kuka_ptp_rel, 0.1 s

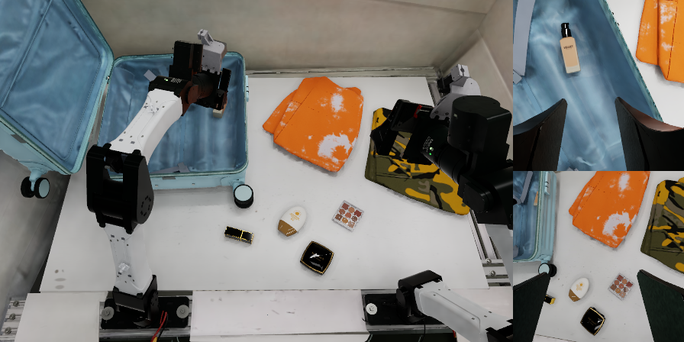R joints 18 54 80 -53 5 22, 250 -229 362, 88 19 -44, 6 -95 -30, 95. L joints -15 113 100 -27 7 5, 516 150 186, 70 -32 -64, -41 -91 1, 53. Camera -180 37 955, 51 1 -86, -1 -100 -1

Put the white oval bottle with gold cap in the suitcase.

L: PTP_REL {A1 -0.84, A2 -1.79, A3 -1.10, A4 -1.29, A5 -0.19, A6 -0.09}
L: GRIP(60.7)
